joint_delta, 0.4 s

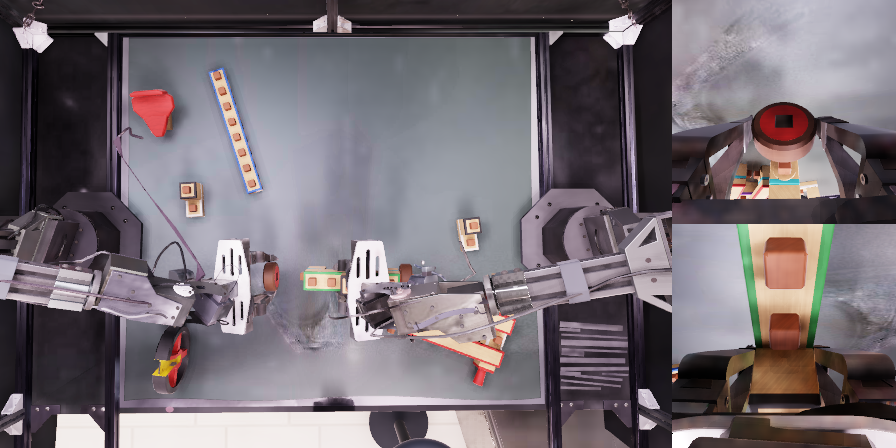R joints 13 10 12 -13 51 -160, -64 -13 119, 9 33 -94, -100 1 -9, 31. L joints -18 -4 40 21 33 146, -61 111 82, 9 -41 -91, 100 1 10, 51. Camera 0 -1 846, 4 -1 -100, -1 -100 1

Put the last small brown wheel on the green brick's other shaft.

R503497495500502497469 L497498495501499500459
